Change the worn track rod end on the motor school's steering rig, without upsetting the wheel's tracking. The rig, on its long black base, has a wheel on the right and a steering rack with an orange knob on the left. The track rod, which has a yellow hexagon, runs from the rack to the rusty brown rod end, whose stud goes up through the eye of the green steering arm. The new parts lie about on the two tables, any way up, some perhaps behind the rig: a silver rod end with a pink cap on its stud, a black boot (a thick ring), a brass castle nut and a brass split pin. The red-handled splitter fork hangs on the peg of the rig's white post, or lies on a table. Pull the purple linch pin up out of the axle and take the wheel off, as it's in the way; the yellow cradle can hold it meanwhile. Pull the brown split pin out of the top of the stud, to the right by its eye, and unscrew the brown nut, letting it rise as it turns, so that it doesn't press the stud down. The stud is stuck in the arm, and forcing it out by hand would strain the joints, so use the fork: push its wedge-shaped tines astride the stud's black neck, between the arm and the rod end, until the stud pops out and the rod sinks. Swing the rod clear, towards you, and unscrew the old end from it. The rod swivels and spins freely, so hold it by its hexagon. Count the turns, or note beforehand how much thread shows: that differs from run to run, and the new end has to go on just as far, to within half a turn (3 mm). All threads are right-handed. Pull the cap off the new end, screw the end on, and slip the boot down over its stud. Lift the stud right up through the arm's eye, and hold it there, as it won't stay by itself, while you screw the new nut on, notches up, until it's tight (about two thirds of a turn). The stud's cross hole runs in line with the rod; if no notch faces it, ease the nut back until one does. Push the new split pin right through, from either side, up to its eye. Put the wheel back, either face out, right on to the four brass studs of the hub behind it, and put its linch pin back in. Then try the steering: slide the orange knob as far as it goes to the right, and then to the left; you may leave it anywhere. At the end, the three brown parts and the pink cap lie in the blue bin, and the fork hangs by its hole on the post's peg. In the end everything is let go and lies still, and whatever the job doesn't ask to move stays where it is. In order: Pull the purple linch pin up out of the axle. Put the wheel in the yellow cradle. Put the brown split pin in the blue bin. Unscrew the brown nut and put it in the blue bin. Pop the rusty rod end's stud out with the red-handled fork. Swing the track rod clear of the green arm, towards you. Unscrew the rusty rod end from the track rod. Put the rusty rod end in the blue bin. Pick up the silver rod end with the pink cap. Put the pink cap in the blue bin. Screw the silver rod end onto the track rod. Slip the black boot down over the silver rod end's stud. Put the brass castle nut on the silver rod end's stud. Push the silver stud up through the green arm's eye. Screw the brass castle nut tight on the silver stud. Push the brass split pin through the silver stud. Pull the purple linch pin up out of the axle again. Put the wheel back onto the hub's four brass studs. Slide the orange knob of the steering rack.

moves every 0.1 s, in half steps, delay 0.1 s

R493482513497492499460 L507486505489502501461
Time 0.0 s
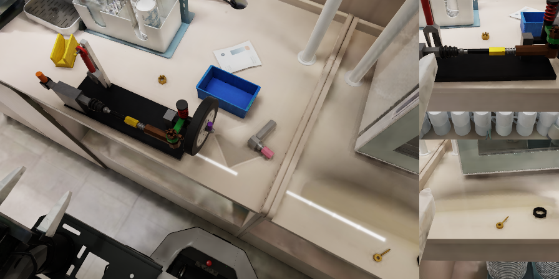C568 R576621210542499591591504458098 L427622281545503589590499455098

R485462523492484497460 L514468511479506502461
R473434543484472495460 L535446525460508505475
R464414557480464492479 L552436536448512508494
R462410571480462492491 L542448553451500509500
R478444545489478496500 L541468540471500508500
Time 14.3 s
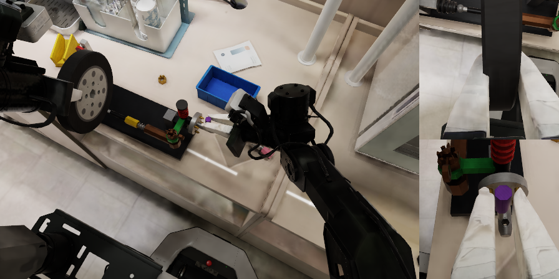C568 R498639319419543541545500589012 L440597314514586549597499474022

R502500504 L406496579502484499490
L407496581502484499490
L410500584499486498490
L411504586499486498490
L417514589500486500490
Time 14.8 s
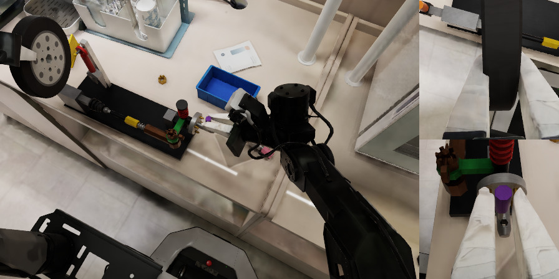C568 R498639319419543541546500589012 L418597333508586550599499485022

L424520593500488500490
L441532600501490497490
L451542603501492497490
L477558601499494498490
L495566601
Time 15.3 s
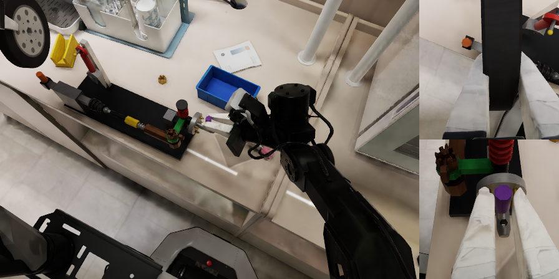C568 R498639319420543541546500589012 L404605355504586551600499494022

L513574597
L527578592502500499490
L537580587
L543582581
L537568564
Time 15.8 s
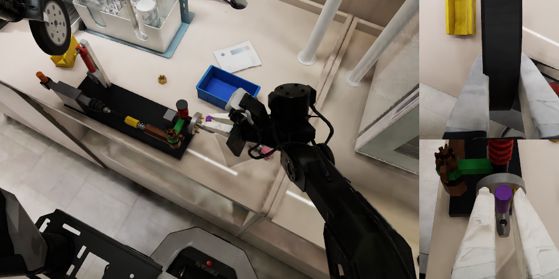C568 R498639319420542541546500589012 L408624376502586551600500496022

L530550550
L516520528
L510502515
L507494505
L506494504
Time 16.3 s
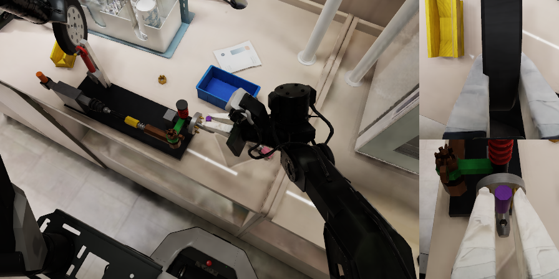C568 R498639319420542541546500589012 L411630382503586551600500495022

L505496502
L505496502
L505496502
L503496501
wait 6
R504500503 L483502502503500501490
R506500508 L468504503506500499490
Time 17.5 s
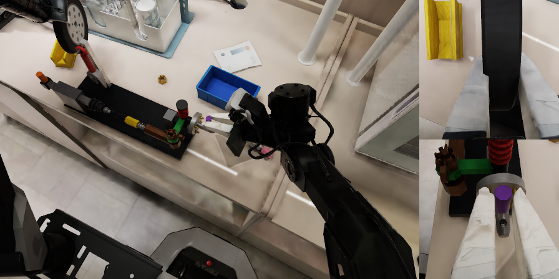C568 R498639319420542542546500589012 L412630383503585552600499495022

R505502506 L439510504511500499490
R503504501 L415516505513500500490
R500504496 L415524505513500500490
R498502496 L426530504512500501490
R498502496 L455544500
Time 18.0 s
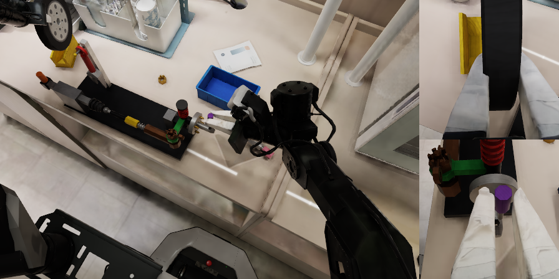C568 R499638321420542542547500588012 L396633385505578562600499493022

R499504498 L476558497
R498502496 L495560496
L498556496
L501542497
L501534497
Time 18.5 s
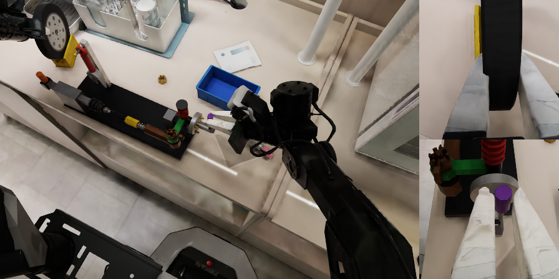C568 R499639320420542542546500589012 L393643385504577563600500493022

L501522497499500498523
L499512498500500500523
L500508496498500501520
L500516491
L500520491493500499500
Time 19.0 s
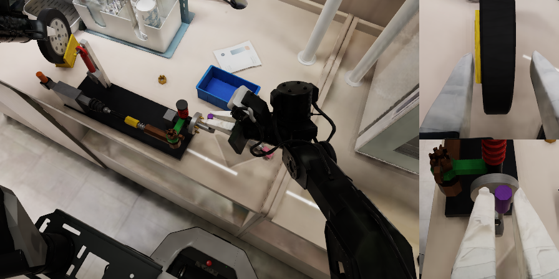C568 R499639320420542542546500589012 L393643386505575566600500493044

L500520491493500499500
L501514493
L500510496
L499508498
L500494491
